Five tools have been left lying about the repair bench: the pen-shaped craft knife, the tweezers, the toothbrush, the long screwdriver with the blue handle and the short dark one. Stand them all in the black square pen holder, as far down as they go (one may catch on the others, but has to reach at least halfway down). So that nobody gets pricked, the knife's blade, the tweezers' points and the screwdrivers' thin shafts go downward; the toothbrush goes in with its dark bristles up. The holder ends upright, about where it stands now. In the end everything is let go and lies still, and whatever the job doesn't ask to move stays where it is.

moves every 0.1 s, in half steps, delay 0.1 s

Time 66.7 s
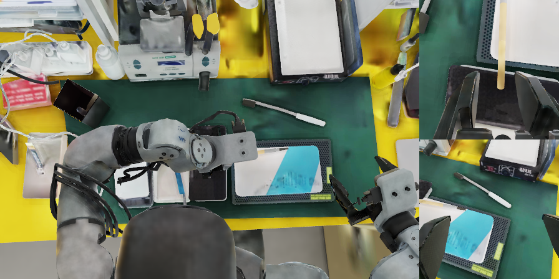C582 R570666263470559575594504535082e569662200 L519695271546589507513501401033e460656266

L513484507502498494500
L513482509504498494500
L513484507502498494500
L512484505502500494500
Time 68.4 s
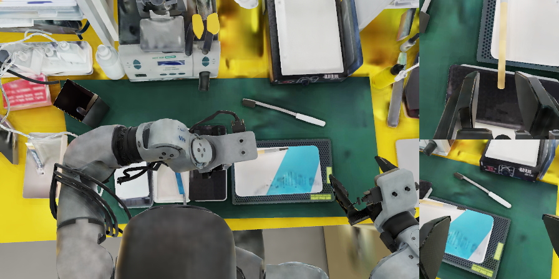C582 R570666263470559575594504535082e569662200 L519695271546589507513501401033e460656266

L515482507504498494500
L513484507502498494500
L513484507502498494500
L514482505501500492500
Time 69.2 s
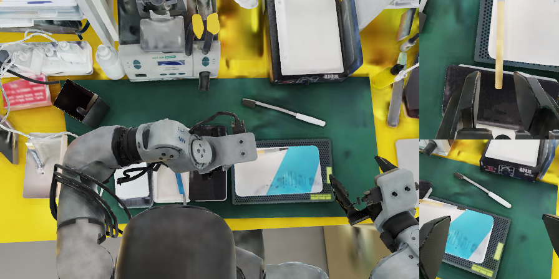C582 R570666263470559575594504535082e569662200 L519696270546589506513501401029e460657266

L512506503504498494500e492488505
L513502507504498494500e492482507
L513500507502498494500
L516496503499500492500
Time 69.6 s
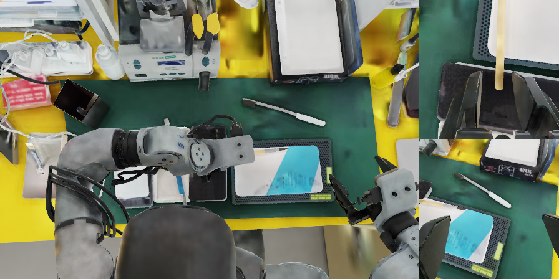C582 R570666263470559575594504535082e569662200 L518699269546589507513502401027e458657265

L515496509504500494500
L513498511504498494500
L513496509504498494500
L513492509501498492500
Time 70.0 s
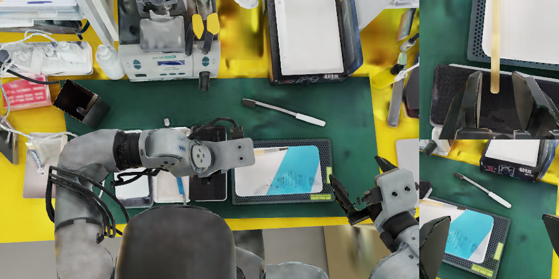C582 R570666263470559575594504535082e569662200 L518701269546589506512501401027e458657265

L513490509502498494500e498488506
L513488509504498494473e498486506
L513486509502498494473
L513486507502498494487
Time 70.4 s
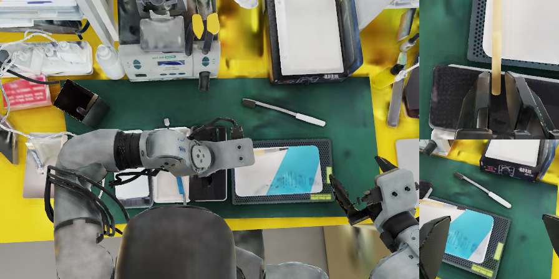C582 R570666263470559575594504535082e569662200 L518702269546589507512502401014e458657265

L513484507502498494493
L513484509502498494493
L513484507502498494493
L513484509502498494493
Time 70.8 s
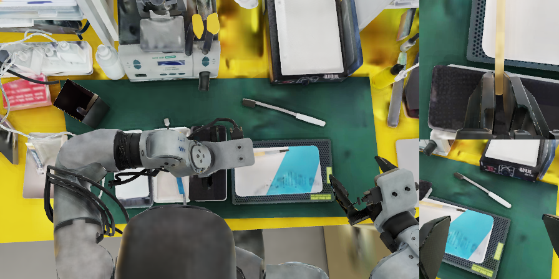C582 R570666263470559575594504535082e569662200 L519702269546589507512501401007e458656265

L513484509502498494493
L513484509502498494493
L513484509502498494493
L513484509502498494493
L512486505502500494493
L510490503
L506494504
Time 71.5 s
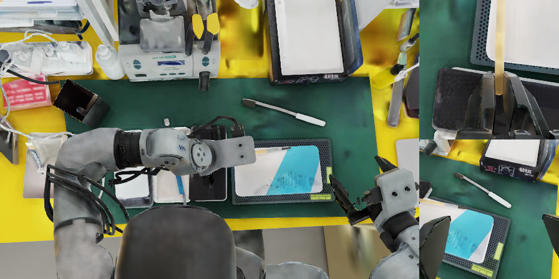C582 R570666263470559575594504535082e569662200 L519701270547588508513502401007e458656266

L504494502
L504496504
L504496504
L502496504
L502496502
L504496504
L502496504
L502496504
L502496504
L502496504
L502496504
L502496504
L502496504
L502496504
L502496502
L502496502
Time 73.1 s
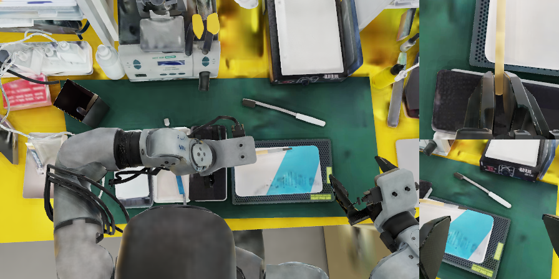C582 R570666263470559575594504535082e569662200 L520701270548587507512501401007e458656266

hold
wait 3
L500474502500502498493
L500450502498506496493
L477430514504514496493
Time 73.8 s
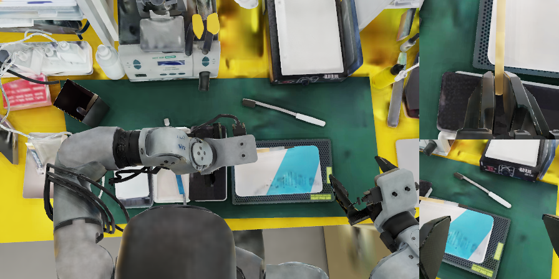C582 R570666263470559575594504535082e569662200 L520698271549587508512503401007e457654266

L454426523510520497493
L436436531518522503493
L434446533522522504493
L432458533525522508493
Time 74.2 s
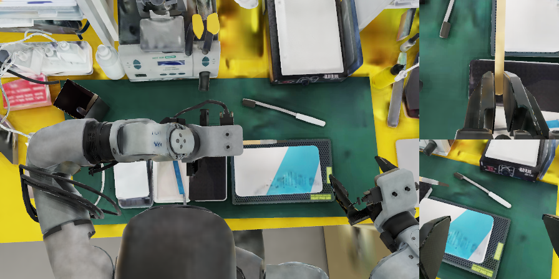C582 R570666263470559575594504535082e569662200 L512685275551586509501509400007e449644267

L434462535527520510493
L451474522519516509493
L451474520519514511493
L444472524521516515493
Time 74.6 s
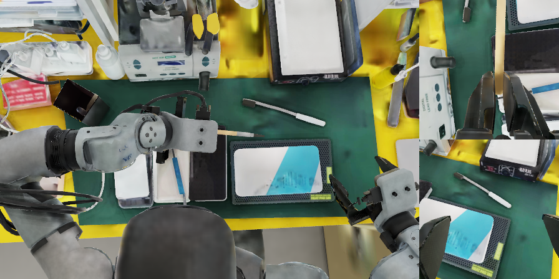C582 R570666263470559575594504535082e569662200 L501678281547587515490523403007e440635262

L444472526521514515493
L441474522521514519493
L437470523524516520493
L445474520519512519493
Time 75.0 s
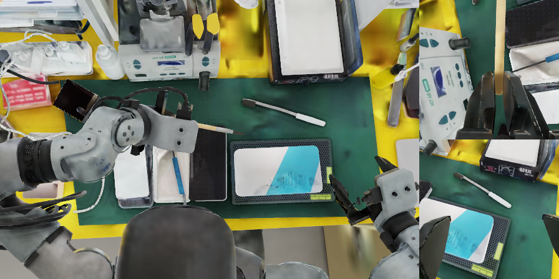C582 R570666263470559575594504535082e569662200 L491672284541588523479534408008e433629256

L445476520520512523493
L439472520522514526493
L447478520520508521493
L447478518518508525493
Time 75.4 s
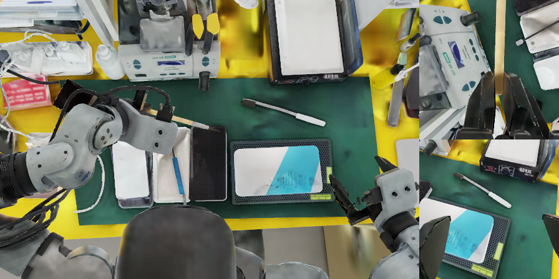C582 R570666263470559575594504535082e569662200 L481666288532589532467543416007e429625250

L443474516520510531493
L429466523525510536493
L431470521525510538493
L433470519523508540493
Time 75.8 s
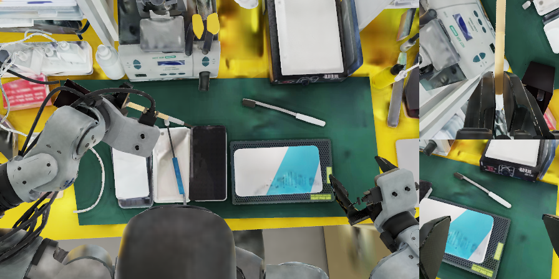C582 R570666263470559575594504535082e569662200 L471660290519588543453546425007e426623244

L433470519523506540493
L437472519521506543493
L437472517519504543493
L439472516519504543493
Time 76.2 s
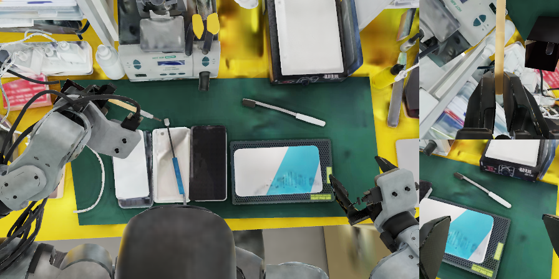C582 R570666263470559575594504535082e569662200 L461654293501584554438543435007e424622239

L439472516519502543493
L441474516517502545493
L443476514517500545493
L445480514515500545493
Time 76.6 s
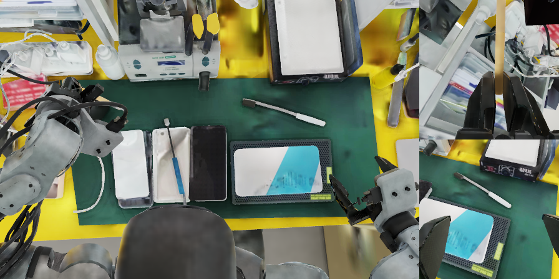C582 R570666263470559575594504535082e569662200 L452649295483575564426533442007e423622237

L449484512513498541493
L461490509508498531493
L466494506506498526493
L470496504504498524493
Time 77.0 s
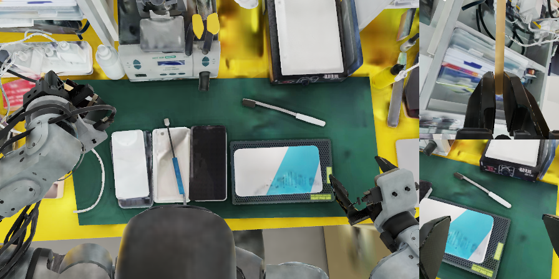C582 R570666263470559575594504535082e569662200 L446645297469564571419521445007e423623235

L470498504502498522493
L474500504501496520493
L474502504501496516493
L474502504501496516493
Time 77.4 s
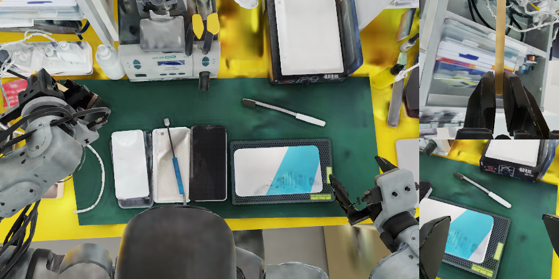C582 R570666263470559575594504535082e569662200 L443644297463557573416513447007e423623235

L476502504501496516493
L478502504501496516493
L482502501501496510493
L488504501
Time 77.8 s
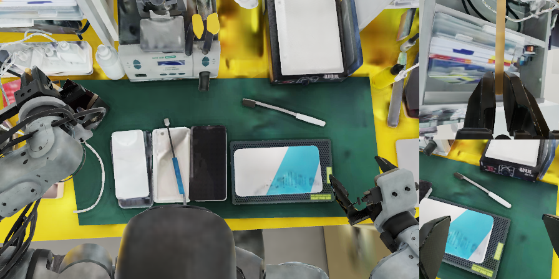C582 R570666263470559575594504535082e569662200 L440643298458553574416507447007e423623235

L490506501
L490508501
L490508501
L492508501
L492506501
L492506501
L490506501
L490506501
L492506501
L492506501
L492506501
L490506501
L490506501
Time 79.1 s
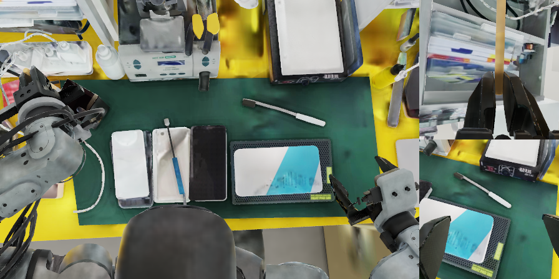C582 R570666263470559575594504535082e569662200 L440643298457552574416506447007e423623234

L492504501
L492504501
L494504500
L494504500
L492504501
L492504501
L494504500
L494504500
L494504500
L494504502
L488512501
L482518499
L486544499
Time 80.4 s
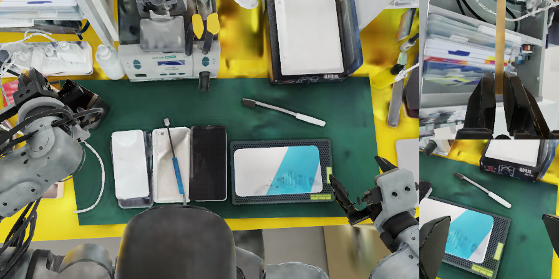C582 R570666263470559575594504535082e569662200 L438644298456552573416505446007e422624234

L494568500
L498566502
L500564502
L502564504
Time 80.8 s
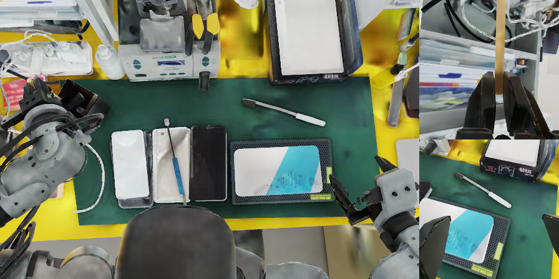C582 R570666263470559575594504535082e569662200 L437655297455553572417505444007e422626233

L500562502
L498534502
L498528502
L500530502
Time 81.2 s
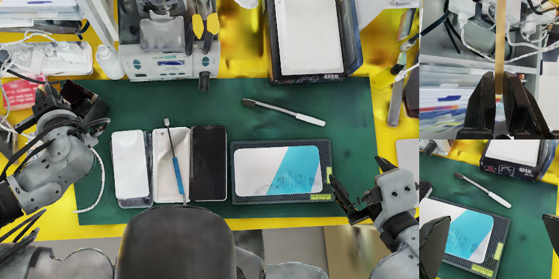C582 R570666263470559575594504535082e569662200 L437665297455553572417505445007e422628237

L500532502
L498524502
L496520500
L496518500
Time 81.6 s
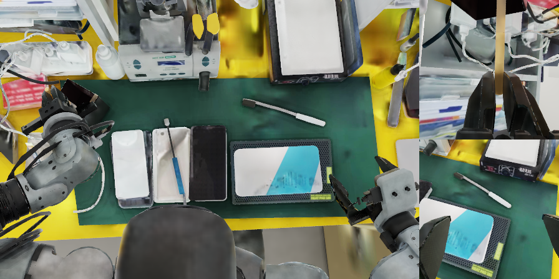C582 R570666263470559575594504535082e569662200 L438670297456553572416505445007e422630239

L498514500
L500514502
L498514500
L498514500
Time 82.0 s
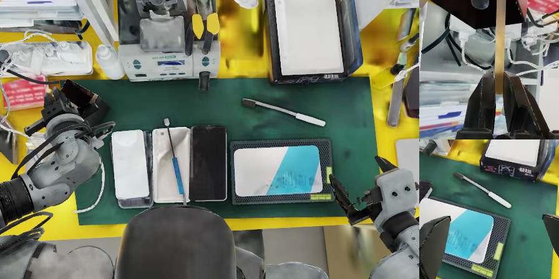C582 R570666263470559575594504535082e569662200 L438673297456553573416506445007e423631240

L498510500
L500506500500500500516
L498502498500500500516
L498502498500500500512
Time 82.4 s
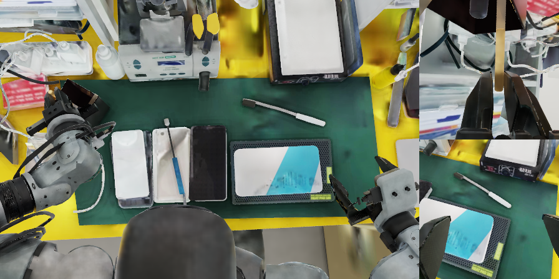C582 R570666263470559575594504535082e569662200 L437674298456552573417506445015e423632241

hold
hold
hold
hold
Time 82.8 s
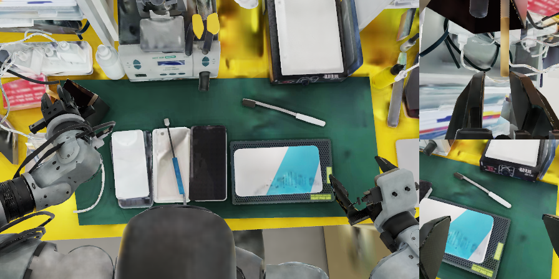C582 R570666263470559575594504535082e569662200 L437674298456552573417506445022e423632241

hold
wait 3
L507482487
L514462475
L544470471490506495500
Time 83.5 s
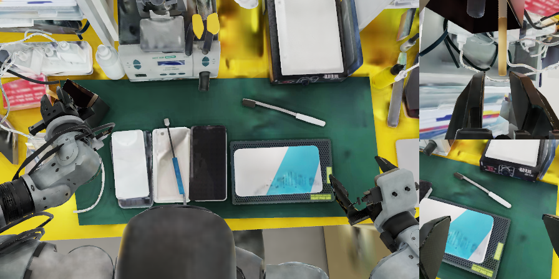C582 R570666263470559575594504535082e569662200 L437673296455552573417506445022e423632240

L570492475479512487500
L557508482479510489500
L551522484479508489500
L557536486475510486500
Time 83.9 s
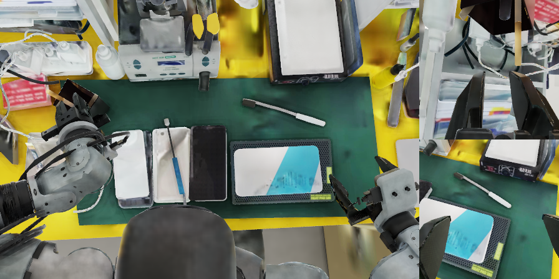C582 R570666263470559575594504535082e569662200 L446670293462560571414506449022e424630242

L553532490479510485500
L549534486477508488500
L555538484475510486500
L547534485477510488500
